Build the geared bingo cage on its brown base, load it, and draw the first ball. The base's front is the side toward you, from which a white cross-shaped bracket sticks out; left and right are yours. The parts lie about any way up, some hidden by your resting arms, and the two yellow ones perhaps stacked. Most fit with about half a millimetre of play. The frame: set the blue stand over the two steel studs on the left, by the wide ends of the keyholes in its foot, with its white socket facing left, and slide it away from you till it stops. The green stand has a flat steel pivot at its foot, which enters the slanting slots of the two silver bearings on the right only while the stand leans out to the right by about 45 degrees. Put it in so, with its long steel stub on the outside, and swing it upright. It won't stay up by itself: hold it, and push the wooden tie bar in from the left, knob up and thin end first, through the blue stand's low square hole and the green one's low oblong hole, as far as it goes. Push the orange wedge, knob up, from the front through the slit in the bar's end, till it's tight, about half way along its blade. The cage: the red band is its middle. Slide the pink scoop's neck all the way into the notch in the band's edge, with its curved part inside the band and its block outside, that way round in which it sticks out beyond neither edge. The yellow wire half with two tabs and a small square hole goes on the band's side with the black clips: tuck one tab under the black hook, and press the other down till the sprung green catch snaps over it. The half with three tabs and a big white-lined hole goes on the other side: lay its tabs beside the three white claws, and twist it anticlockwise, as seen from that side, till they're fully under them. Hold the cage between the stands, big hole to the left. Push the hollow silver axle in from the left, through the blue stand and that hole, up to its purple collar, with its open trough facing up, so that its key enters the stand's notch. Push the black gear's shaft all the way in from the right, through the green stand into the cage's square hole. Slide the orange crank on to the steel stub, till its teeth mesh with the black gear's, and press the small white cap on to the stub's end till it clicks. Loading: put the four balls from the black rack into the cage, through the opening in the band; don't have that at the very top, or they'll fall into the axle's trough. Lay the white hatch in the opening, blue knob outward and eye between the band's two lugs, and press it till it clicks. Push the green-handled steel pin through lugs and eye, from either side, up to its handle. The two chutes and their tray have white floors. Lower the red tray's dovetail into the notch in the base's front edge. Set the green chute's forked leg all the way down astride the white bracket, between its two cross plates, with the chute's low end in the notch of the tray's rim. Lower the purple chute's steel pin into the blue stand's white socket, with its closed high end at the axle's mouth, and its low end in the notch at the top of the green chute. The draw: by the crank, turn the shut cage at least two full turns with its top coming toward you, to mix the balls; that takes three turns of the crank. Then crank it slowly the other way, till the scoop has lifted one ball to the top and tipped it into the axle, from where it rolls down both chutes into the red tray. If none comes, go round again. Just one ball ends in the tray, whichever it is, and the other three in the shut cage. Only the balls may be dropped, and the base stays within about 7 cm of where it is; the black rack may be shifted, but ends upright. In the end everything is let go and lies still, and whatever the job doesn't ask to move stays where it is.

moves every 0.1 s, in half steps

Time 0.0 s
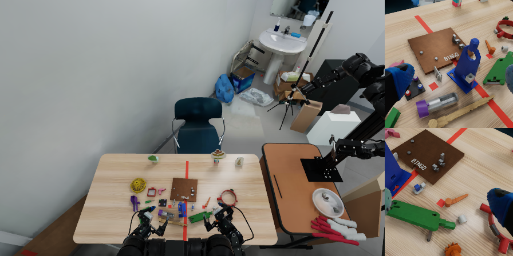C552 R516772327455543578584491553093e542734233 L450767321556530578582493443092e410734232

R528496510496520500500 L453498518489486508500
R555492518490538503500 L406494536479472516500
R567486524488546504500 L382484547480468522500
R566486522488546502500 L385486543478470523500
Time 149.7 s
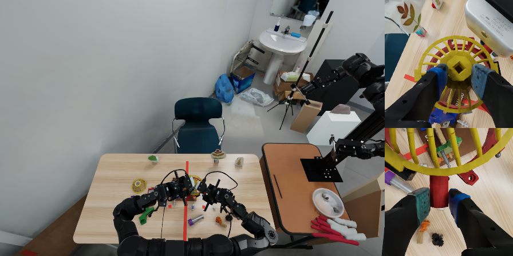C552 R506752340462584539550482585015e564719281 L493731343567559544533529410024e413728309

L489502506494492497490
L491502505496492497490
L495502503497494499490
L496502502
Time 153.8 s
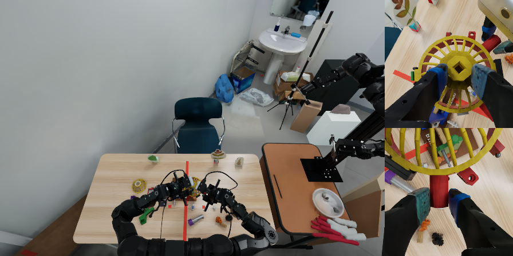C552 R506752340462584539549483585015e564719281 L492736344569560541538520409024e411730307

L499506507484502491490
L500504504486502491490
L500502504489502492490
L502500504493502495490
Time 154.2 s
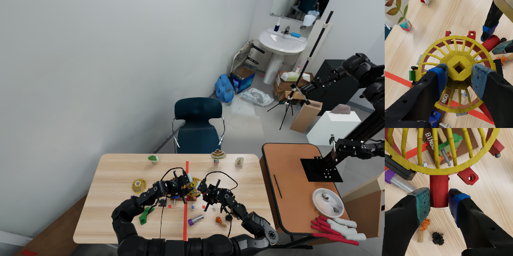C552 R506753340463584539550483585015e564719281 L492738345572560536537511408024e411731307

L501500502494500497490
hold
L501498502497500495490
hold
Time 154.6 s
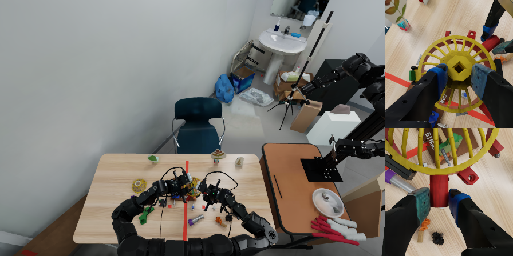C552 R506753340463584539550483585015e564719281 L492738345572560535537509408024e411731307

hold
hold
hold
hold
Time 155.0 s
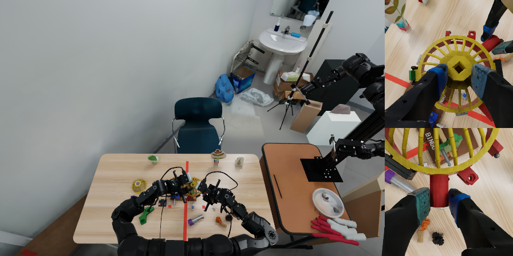C552 R506753340463584539550483585015e564719281 L492738345572560534537508408024e411731306

hold
hold
L499498498504500503490
L498498496506498503490
L497496499506498503490
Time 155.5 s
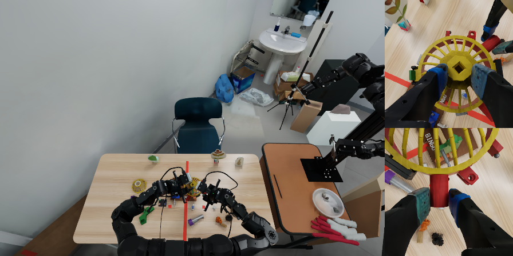C552 R506752340462584539550483585015e564719281 L492738345572560536538509408024e411731306

L499496498506500503490
hold
hold
hold
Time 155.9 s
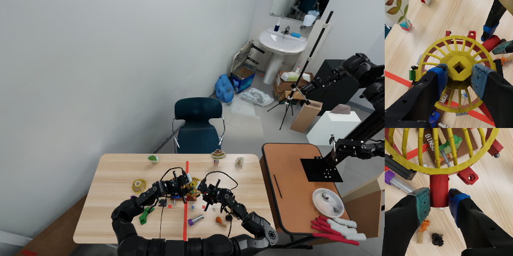C552 R506752340462584539550483585015e564719281 L492738345572560536538510408024e410731306

hold
hold
hold
hold
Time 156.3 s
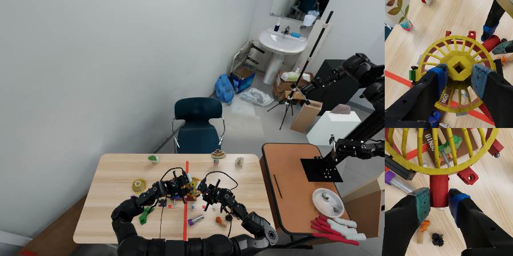C552 R506752340462584539550483585015e564719281 L492737345571560537538512408024e410731306

hold
hold
L498500501499500498490
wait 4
L500500500500500500514
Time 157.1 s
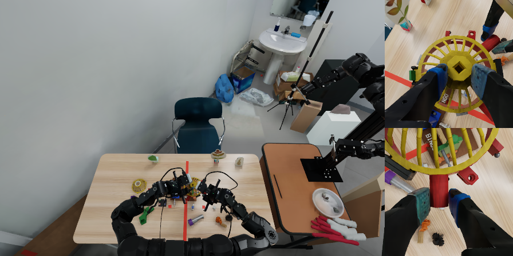C552 R506752340462584539550483585015e564719281 L492737345572560537537512408024e410731306

L499498498502500499512
L500498500502500499510
hold
hold
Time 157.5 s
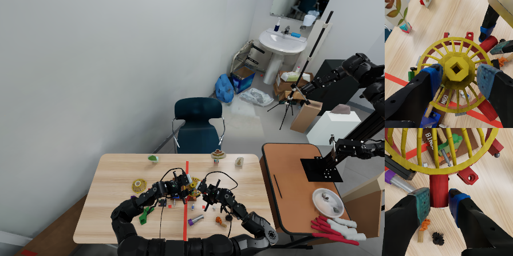C552 R506752340462584539550483585015e564719281 L492737344572559536537512408035e409730306

hold
L476486492
L455472483498496501500
L430508492485486485464
L420552504472476469465
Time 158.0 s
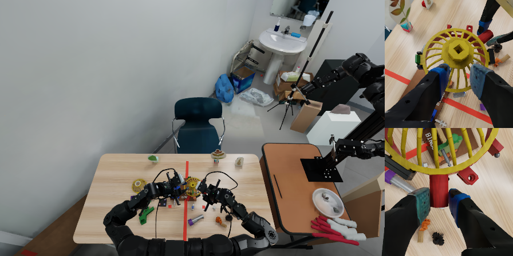C552 R506752340462584539550483585015e564719281 L483736343575554537542503409011e403730299

L418598512463466468479
L431606511464464467500
L453618509467458472500
L467626511471452479500e515546433
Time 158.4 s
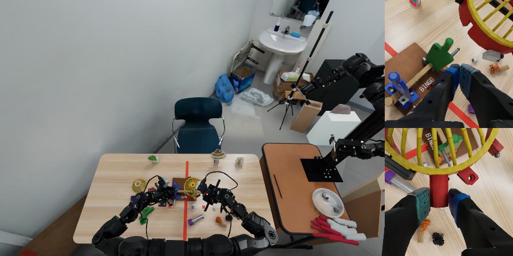C552 R506752340462584539550483585015e564719281 L470757346575547547563473427000e396735281

L482628505475450482500e533556442
L489626506475448482500
L487628505479448486500
L486628503484448491500
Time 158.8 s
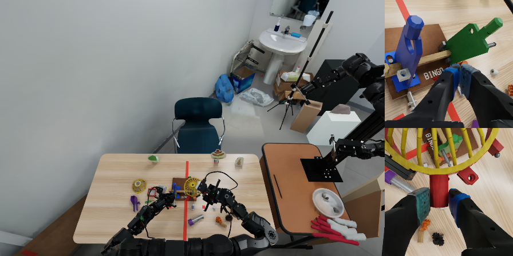C552 R506752340462584539550483585015e564719281 L467780349559545567580457458000e404745272

L485632497491446496500
L482630496499444503500
L487608505500456504500
L490584519500468504500
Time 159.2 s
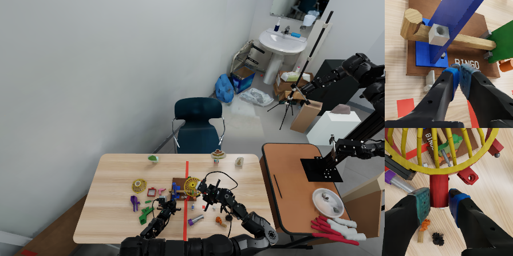C552 R506752340462584539550483585015e564719281 L463803350533545583589457488000e417753268

L492542523502482504500
L497518511499494503500
L500502504
L500500504
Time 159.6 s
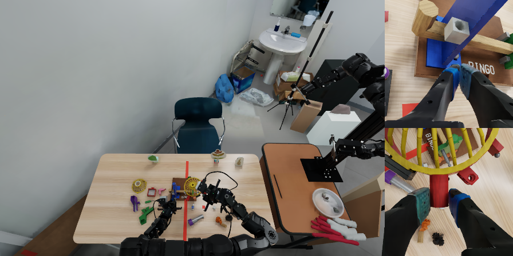C552 R506752340462584539550483585015e564719281 L463807352528546584590458493000e422755270

hold
hold
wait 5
L500500504
L499500512
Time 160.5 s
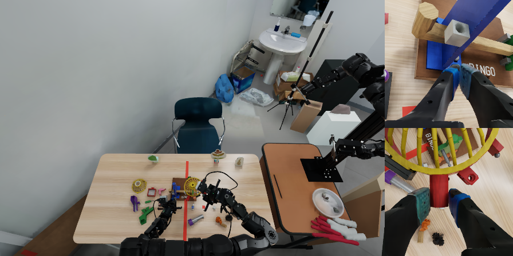C552 R506752340462584539550483585015e564719281 L463806353528545585591458493000e422755270

L498500510
L501500511502498499500
L499502512
L500500509
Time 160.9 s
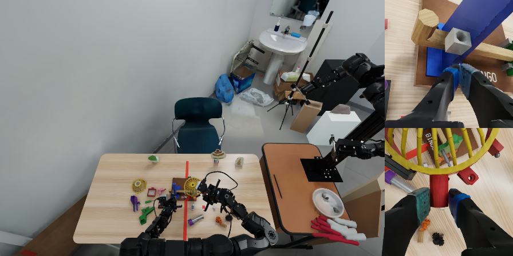C552 R506752340462584539550483585015e564719281 L463807355527545585591458493000e423755272

L499500512
L500500513
L501500511
L499498507
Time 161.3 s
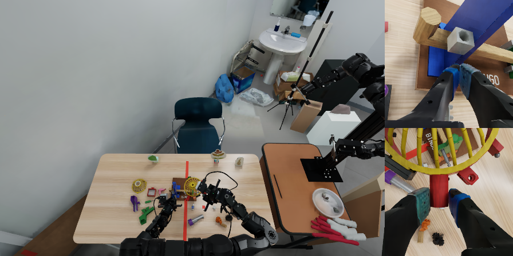C552 R506752340462584539550483585015e564719281 L462807356527545585591458493000e424755273

L500500500
hold
hold
hold
L494496476498500501500
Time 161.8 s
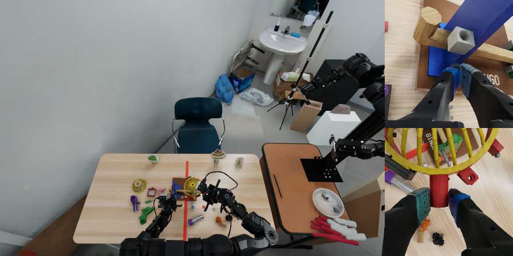C552 R506752340462584539550483585015e564719281 L463807356527545585591458493000e423755272

L488492452
L450492465485496524526
L408494492472490546526
L394476522475488552517
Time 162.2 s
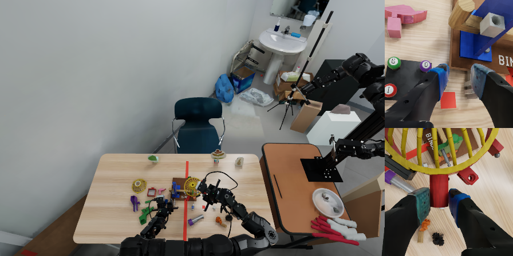C552 R506752340462584539550483585015e564719281 L451807351512560579597478502023e416753269

L398474529475488552500
L428502531481492537500
L460528532491496521500e523506531
L478532514492498511500e526510511
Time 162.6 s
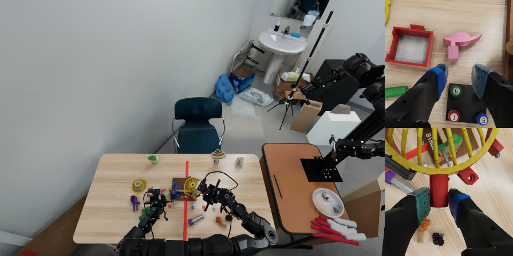C552 R506752340462584539550483585015e564719281 L437807357493569572600502508024e414751276

L491520500494498501500
L494506501
L497504499
hold
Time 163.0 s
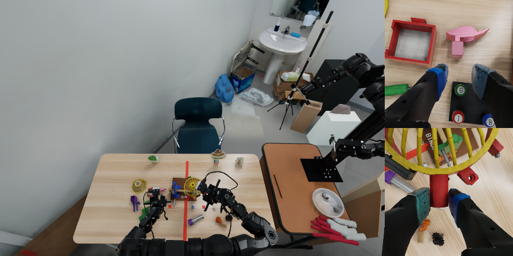C552 R506752340462584539550483585015e564719281 L436809357492570571600502509024e416752276

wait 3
L499510512
L497518520
L495518521
L495512512
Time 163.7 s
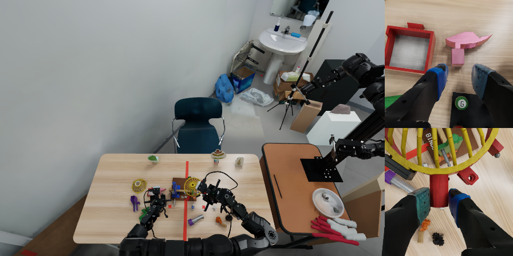C552 R506752340462584539550483585015e564719281 L436812360492570571600502508025e418752279

L498510510
L498510510
L499510512
L498512510
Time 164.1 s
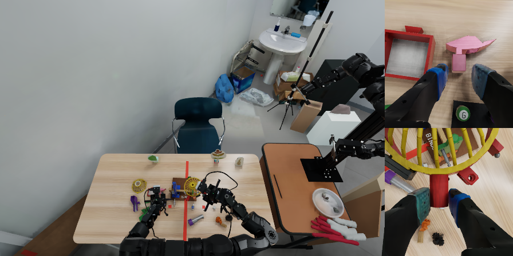C552 R506752340462584539550483585015e564719281 L436814363492570571600502508025e419752281

L498512510498498501500
L497510508
L500504504500500500475
L501502502500500500475
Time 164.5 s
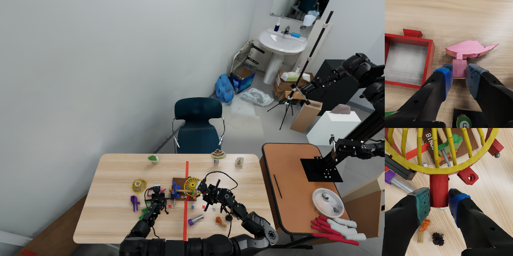C552 R506752340462584539550483585015e564719281 L436815364491570571600503509013e421752283

L500502500500500500487
L499502498498500501487
L499502498498500501487
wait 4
R491484500524484499490 L499476498
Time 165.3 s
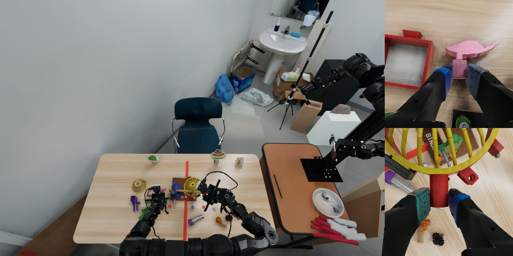C552 R506751341461582542548480585015e565718280 L436815364491570570600503509013e420752282

R482466500548466497490 L500452500
R477462492556458495490 L513418486509512491490
R479466491554460496490 L521400471515520481490
R479468491554460496490 L528398454516526474490
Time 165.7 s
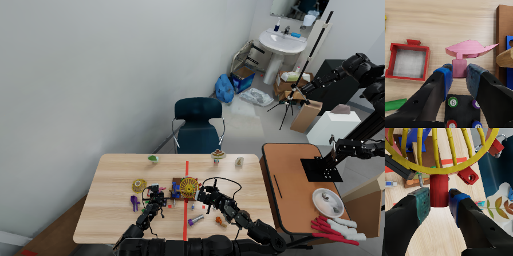C552 R501742341448562559524444579015e568710272 L439800360504567574600493501013e411749276

R481468490554460496490 L533396451519532472490
R479466491555460498490 L534398448521532471490
R479468491554460496490 L532398449521530471490e454462438
R480470492553460497490 L532396449519532472490e461460444
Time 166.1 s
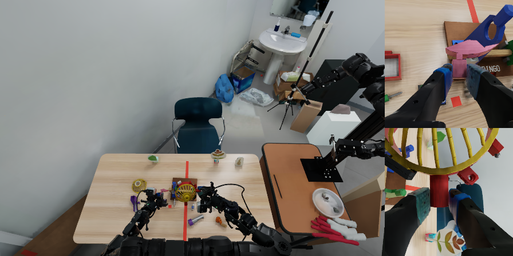C552 R495733339430536562501414552015e569703268 L445780350534553578594474477013e400742264

R485468497555462498490 L531396447519532472490
R485466497555464498490 L529398448522530473490
R483466498555464498490 L530400446519530472490
R483464498556462500490 L530402446517532473490
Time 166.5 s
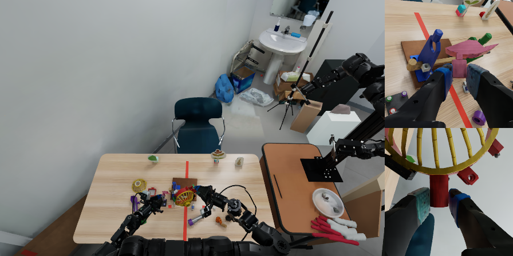C552 R491727336414515549490401512015e568707269 L451759340559533574579460454013e392732256

R482460500556462500490 L531400447520532474490
R483456502559462500490 L532402445519530472490
R483454502561462500490e478572539 L532402445519530472490
R484454504561464500490e469570548 L532402445517532473490
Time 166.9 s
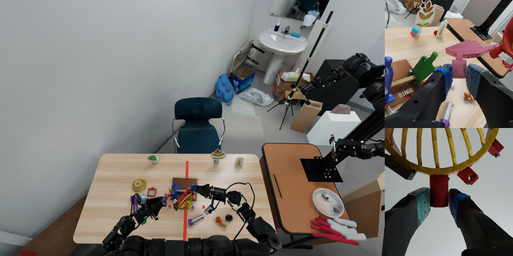C552 R487720334403501523491406467015e565719276 L457739329578510562558453433013e388723253

R484452504560464502490 L532400445517532473490
R484454504560462502490 L536428456516526478490
R483454502560462502490 L541456467511518483490
R481454503559462500490 L528480481506510490490
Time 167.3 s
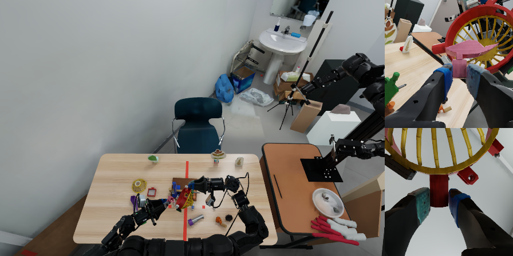C552 R484712333400498493506429430015e558727289 L463727322587493549541453422014e387721254

R480456501559462500490 L515486490504506495490
R488470504535480502490 L505494497e490484515
R497486506510496502490 L505496497e490480515
R502498504 L504500495
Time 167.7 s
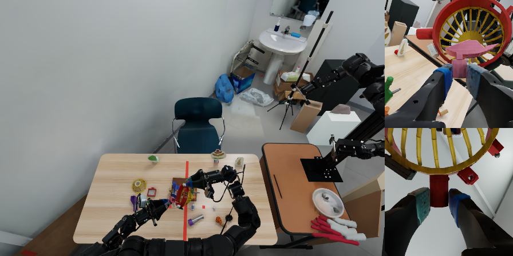C552 R482708333402501480516445418015e552727298 L464726321587491548539453420014e386720255

hold
hold
hold
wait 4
L501504502
